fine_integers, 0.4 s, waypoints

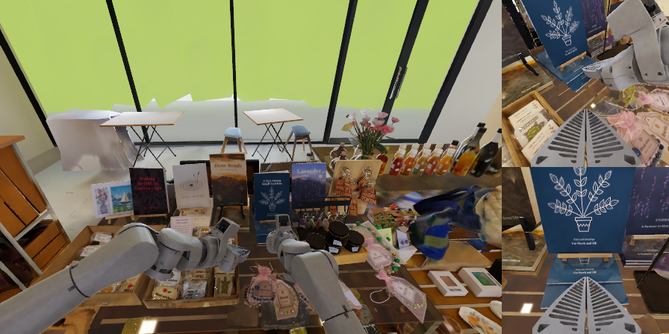R 631 -76 24, 79 4 -61, 5 -100 0, 0. L 503 40 74, 53 -47 -71, -67 -75 0, 0. Base. Camera 48 24 674, 87 0 -50, 0 -100 0
63063,-7591,2398,-28025,-725,-13722,0,50296,4041,7408,25022,-9533,10314,0,0,0,0

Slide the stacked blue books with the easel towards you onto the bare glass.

62991,-7627,1920,-28036,-734,-13730,0,50286,4083,7392,25119,-9343,10396,0,-42,-28,2
